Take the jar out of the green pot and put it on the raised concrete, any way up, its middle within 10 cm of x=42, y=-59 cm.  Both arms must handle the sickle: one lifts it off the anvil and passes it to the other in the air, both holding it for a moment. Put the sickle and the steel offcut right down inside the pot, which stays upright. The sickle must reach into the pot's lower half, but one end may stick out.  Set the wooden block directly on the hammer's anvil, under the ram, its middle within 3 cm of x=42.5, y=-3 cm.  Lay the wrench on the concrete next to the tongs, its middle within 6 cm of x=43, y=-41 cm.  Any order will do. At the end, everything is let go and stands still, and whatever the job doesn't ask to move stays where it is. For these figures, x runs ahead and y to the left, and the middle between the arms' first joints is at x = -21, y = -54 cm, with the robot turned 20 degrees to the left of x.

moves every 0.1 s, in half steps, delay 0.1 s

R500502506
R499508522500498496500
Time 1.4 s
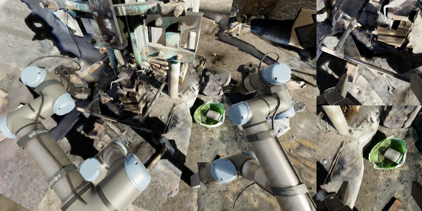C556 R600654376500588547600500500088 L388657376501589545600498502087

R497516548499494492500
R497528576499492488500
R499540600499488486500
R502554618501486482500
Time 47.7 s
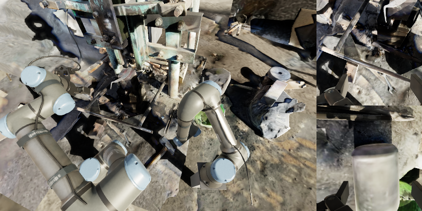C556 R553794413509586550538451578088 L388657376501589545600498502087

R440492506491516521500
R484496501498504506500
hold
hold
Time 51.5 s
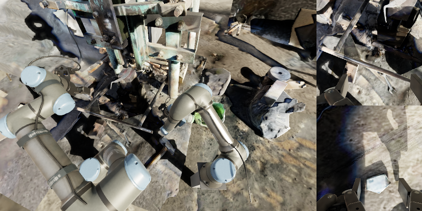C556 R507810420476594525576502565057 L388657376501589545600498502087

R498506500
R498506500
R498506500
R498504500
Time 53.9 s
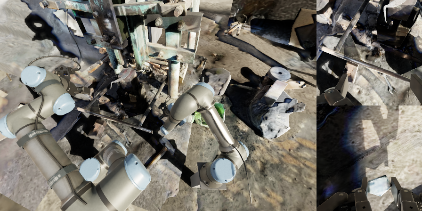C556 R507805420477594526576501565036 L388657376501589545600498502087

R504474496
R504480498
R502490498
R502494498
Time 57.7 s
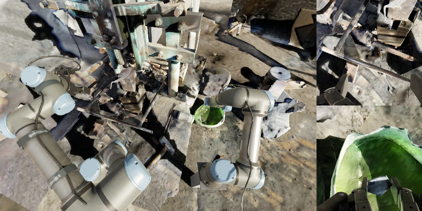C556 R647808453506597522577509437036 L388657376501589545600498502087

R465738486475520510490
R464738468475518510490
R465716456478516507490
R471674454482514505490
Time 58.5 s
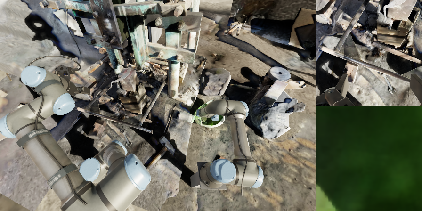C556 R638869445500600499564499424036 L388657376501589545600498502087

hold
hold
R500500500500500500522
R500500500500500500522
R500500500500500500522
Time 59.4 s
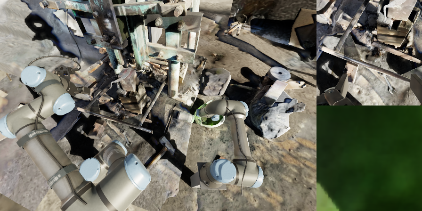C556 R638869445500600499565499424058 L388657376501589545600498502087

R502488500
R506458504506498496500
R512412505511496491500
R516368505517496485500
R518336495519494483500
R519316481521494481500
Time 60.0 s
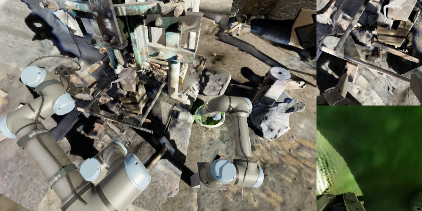C556 R640852445507600507566501425058 L388657376501589545600498502087

R520306467523494480500
R517308455523496478500
R516322445521498481500
R512348441517498483500
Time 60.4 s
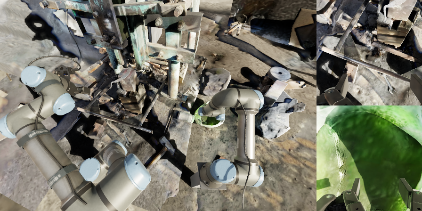C556 R644818438519596520569502427058 L388657376501589545600498502087

R510382447515498487500
R506426466509498491500
R503466486
R500490498
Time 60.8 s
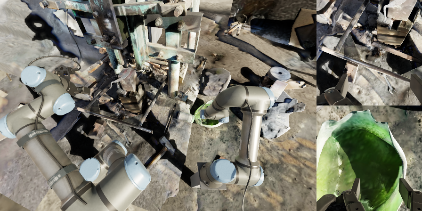C556 R645799429526592528569502428058 L388657376501589545600498502087

hold
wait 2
L499500508500504500500
L498502530500512498500
L496508564500524498500
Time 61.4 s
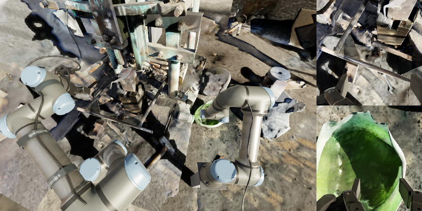C556 R645798429526592528569502428058 L387657377502589545600498501087

L497516598500536496500
L501530628502546496500
L508546652502554494500
L521566667504558494500
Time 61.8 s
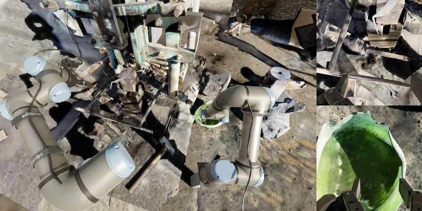C556 R645798429526592528569502428058 L387661395514589543597495477087

L536586676503560492500
L552606675505560492500
L568622668505560492500
L578630649507556491500
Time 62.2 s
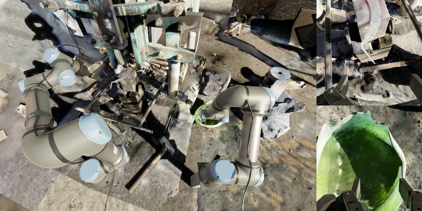C556 R645798429526592528569502428058 L394677427534587536581492442087

L581630627507548491500
L577618601505540492500
L563594574504530494500
L543560543504520496500
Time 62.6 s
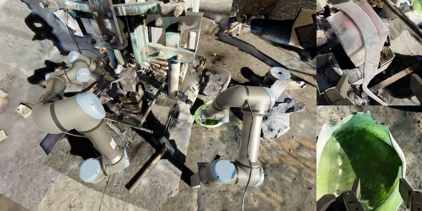C556 R645798429526592528569502428058 L408700449548583527560491421087

L519526519502508500500
L506506506
hold
hold
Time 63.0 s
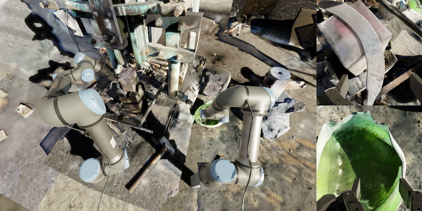C556 R645798429526592528569502428058 L412705453550583525556491417087

hold
L502504502500500500495
L504506504500500500495
L511512507500498500481
L515516509498498500485
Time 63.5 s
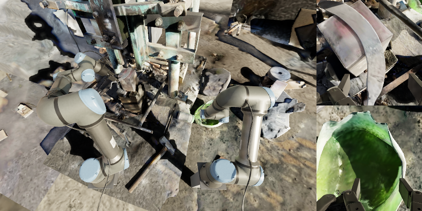C556 R645798429526592528569502428058 L412706454550583525556492417083

L513514507498498500486
L510514505498498500487
L511512507500498500488
L510516505500498498489
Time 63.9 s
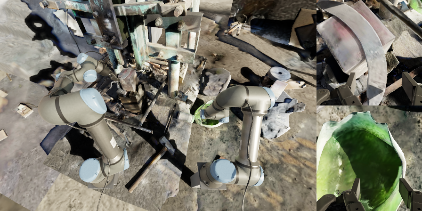C556 R645798429526592528569502428058 L415708455550583525557491418063

L510516505
L508516503
L508516503
L506510500
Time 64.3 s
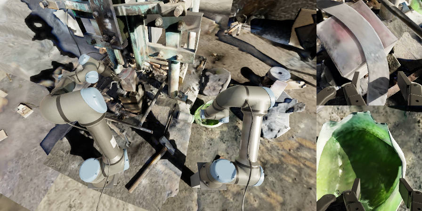C556 R645798429526592528569502428058 L416711456550583526557491418057

L506508500
L506510502
L506512502
L506512502
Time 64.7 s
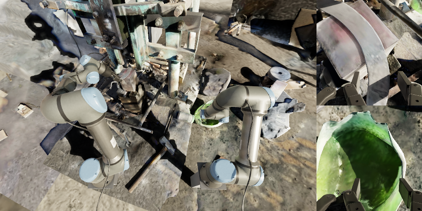C556 R645798429526592528569502428058 L417712457550583526557491418057

L504508500
L504508500
L502508500
L504508500
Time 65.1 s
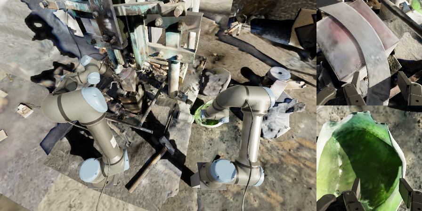C556 R645798429526592528569502428058 L418713457550582526557491418057

L502506500
L502504500
L500504498498500500460
L500502498498500500460
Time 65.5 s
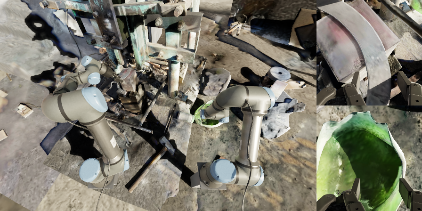C556 R645798429526592528569502428058 L418714457550583526557491418057

L500500498498500500460
L500498502500500500460
L500500502500500500470
L500500500500500500470
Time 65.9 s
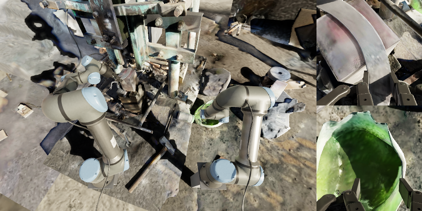C556 R645798429526592528569502428058 L418714457550583525557490419030

L500500500500500500470
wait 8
L500496500
L500494500
L500488500
L498484502
L498484502
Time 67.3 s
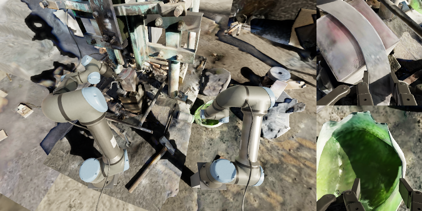C556 R645798429526592528569502428058 L418714457550583525557490419030

L498488502
L498492500
L498494502
L498496502
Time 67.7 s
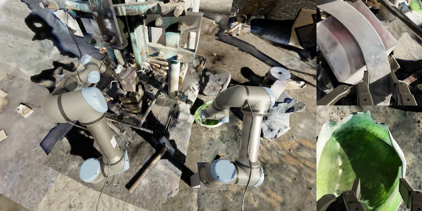C556 R645798429526592528569502428058 L418712457550583525557490419030

L498496502
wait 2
L518484467500502502490
L555458390498502506490
L588444318497504508490
L581456328496504506490
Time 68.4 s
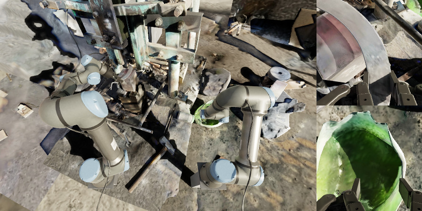C556 R645798429526592528569502428058 L424707446549584524557491418030

L544482407
L512498475
hold
hold
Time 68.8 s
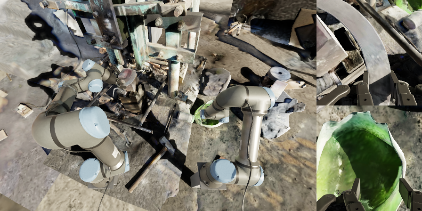C556 R645798429526592528569502428058 L432703429547585522555491417030

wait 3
L529506490500502502490
L600514461498506504490
L685524417501514508490
L738526374503518510490
L742526345505518508490
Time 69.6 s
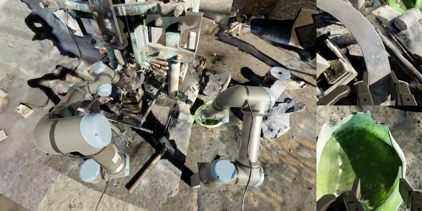C556 R645798429526592528569502428058 L453707420546587520551492414030

L700522346504514506490
L629514387504510502490
L554506446
L511500489
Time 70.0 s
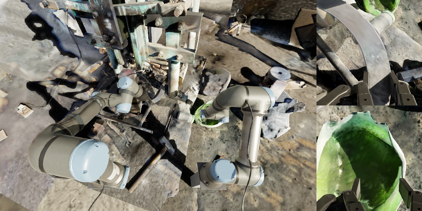C556 R645798429526592528569502428058 L486710395544588518544496410030

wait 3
R496498504
R483488513500500504500
R464472529498498506500
R443454544497498510500
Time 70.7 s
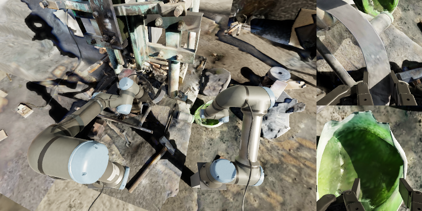C556 R644797430525593528570503428058 L487710395545588518544496410030

R423438553495498510500
R408422558495498512500
R392406557493498515500
R379392552491498517500
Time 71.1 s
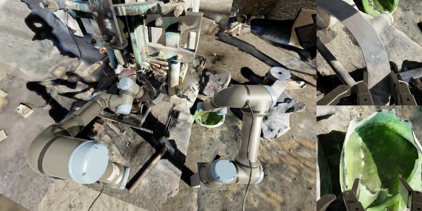C556 R629785440518595525570506429058 L487710395545588518544496410030

R369378543489498517500
R362366531489498517500
R357354516489498517500
R358348500487500515500
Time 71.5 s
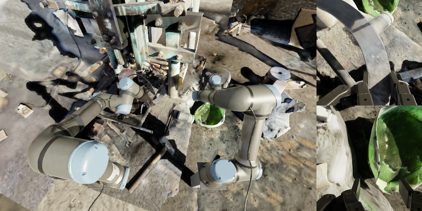C556 R605763447507598519570508429058 L487710395545588518544496410030

R361346483485500513500
R370346469485500513500
R381350456487500513500
R394358445487500511500
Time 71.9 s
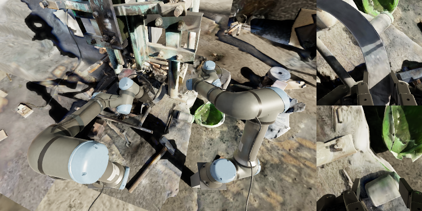C556 R580734443498600509570508429058 L487710395545588518544496410030

R408372442487500509500
R424388443488500507500
R442408450490500505500
R459430459494500502500
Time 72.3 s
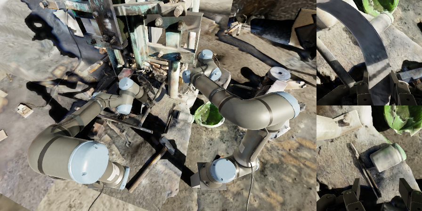C556 R563712433493600501569506428058 L487710395545588518544496410030

R476458474
R489482489
R496496498
hold
